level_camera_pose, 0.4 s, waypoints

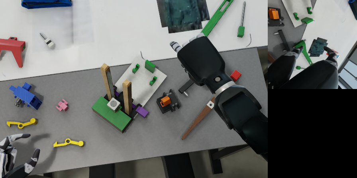R 112 862 332, -20 84 51, -50 -53 68, 53, tips 20 83 175, 23 154 191, 2 93 123, -16 98 125, -34 101 121. L -237 864 111, 83 9 56, -43 -53 73, 35, tips 12 89 170, 14 144 182, 20 94 118, 37 92 111, 53 94 119. Camera 1018, 0 96 27, 100 0 0
R528715333480584551450447568053t500500500i500500500m500500500r500500500l500500500 L441716278583509556457447573035t500500500i500500500m500500500r500500500l500500500

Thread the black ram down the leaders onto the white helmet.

R528730324468594512458475587050 L441716278583509556457447573038
